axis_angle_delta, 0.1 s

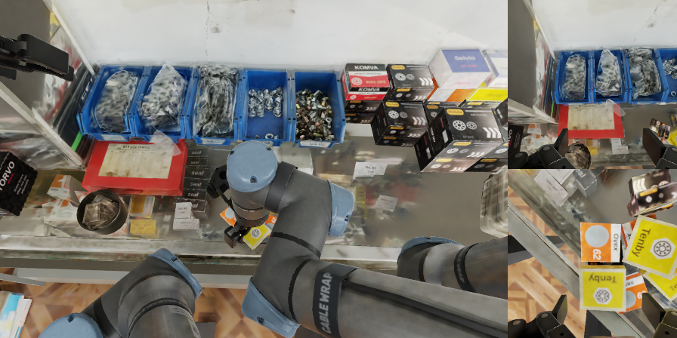R 259 6 69, 0 1 -100, 74 -67 0, 88. L 376 321 432, 48 -3 -87, -4 -100 1, 88. Camera 58 -10 734, 48 2 -88, 3 -100 -1

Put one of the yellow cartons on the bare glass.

right position: 0.0 0.0 -2.3; rotation: -0.45 -0.65 -0.61 0.2
